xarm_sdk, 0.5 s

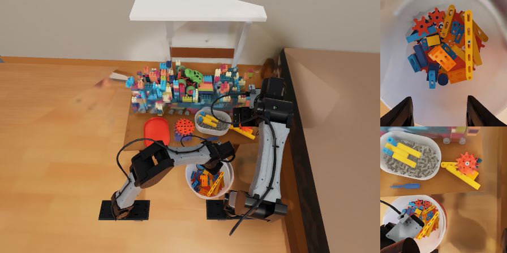R 274 -272 609, 47 0 -88, 1 -100 1, 98. L 197 -151 302, 15 -9 -98, -64 -77 -3, 44. Camera -122 -49 1233, 50 -1 -86, -1 -100 0
right.set_servo_cartesian([274.4, -272.2, 609.1, 179.6, -28.3, 1.0])
right.set_gripper_position(850)
left.set_servo_cartesian([196.8, -150.8, 301.5, -178.4, -9.9, -40.0])
left.set_gripper_position(385)

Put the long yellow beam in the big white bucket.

right.set_servo_cartesian([274.6, -272.1, 609.3, 179.6, -28.4, 1.0])
left.set_servo_cartesian([198.3, -154.5, 319.3, -179.6, -12.4, -39.8])
left.set_gripper_position(386)
